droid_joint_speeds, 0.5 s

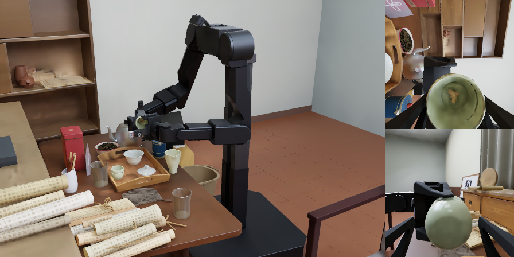R joints -14 18 31 -74 -6 56 -41, 468 -2 247, 16 92 35, 99 -17 -1, 87. L joints -3 0 -4 97 90 4 -66, 468 14 251, 34 -94 0, 0 1 100, 63. Torso joints 60. Base. Camera 848 1666 838, -33 -88 -34, -94 35 0

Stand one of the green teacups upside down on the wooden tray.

[-0.01, -0.03, 0.01, 0.02, 0.01, -0.02, 0.03, 0.52, 0.00, -0.07, -0.07, 0.00, 0.05, 0.00, 0.06, 0.52, 0.000, 0.000, 0.000, 0.000]
